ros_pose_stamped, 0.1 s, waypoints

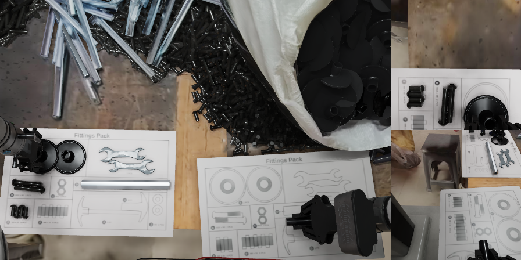R 186 -158 77, -3 57 -82, 100 6 1, 15. L 318 379 28, 1 -5 -100, 100 1 0, 35. Camera 134 45 1034, 24 0 -97, 2 -100 0
right_pose: {position: {x: 0.1864, y: -0.1580, z: 0.0774}, orientation: {x: -0.651, y: -0.696, z: -0.208, w: 0.218}}
right_gripper: {position: 0.0154}
left_pose: {position: {x: 0.3180, y: 0.3792, z: 0.0278}, orientation: {x: 0.705, y: 0.709, z: -0.018, w: 0.021}}
left_gripper: {position: 0.0354}

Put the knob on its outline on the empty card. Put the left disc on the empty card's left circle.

right_pose: {position: {x: 0.1795, y: -0.2102, z: 0.0768}, orientation: {x: -0.665, y: -0.682, z: -0.212, w: 0.217}}
right_gripper: {position: 0.0000}
left_pose: {position: {x: 0.3185, y: 0.3792, z: 0.0279}, orientation: {x: 0.706, y: 0.708, z: -0.018, w: 0.020}}
left_gripper: {position: 0.0360}
